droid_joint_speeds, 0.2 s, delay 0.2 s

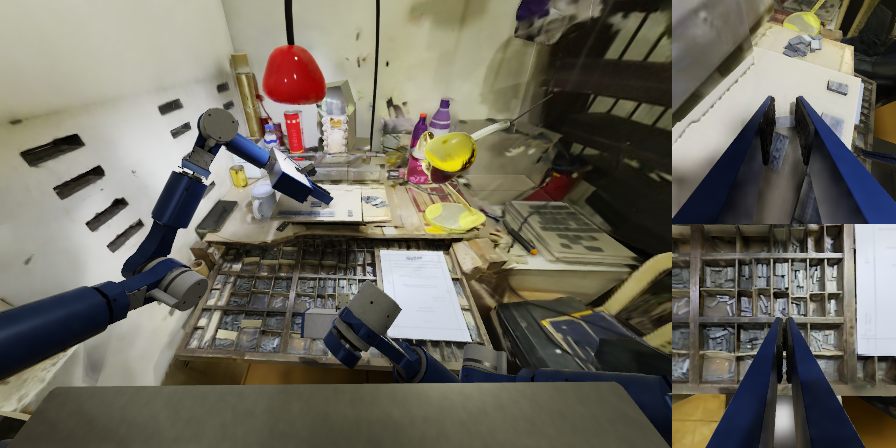R joints -70 112 28 -104 -27 115 52, 397 -16 -47, 56 -3 -83, -5 -100 0, 1. L joints -146 -103 113 -75 -43 90 25, 639 28 147, 22 -70 -69, -94 -34 4, 18. Torso joints 385. Base. Head 0 42. Camera 113 -2 513, 75 0 -66, 0 -100 -1

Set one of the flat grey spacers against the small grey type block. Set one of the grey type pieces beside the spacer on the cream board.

[0.00, 0.00, 0.00, 0.00, 0.00, 0.00, 0.00, 1.00, 0.00, 0.00, 0.00, 0.00, 0.00, 0.00, 0.00, 0.82, 0.000, 0.000, 0.000, 0.00, 0.00, 0.00]
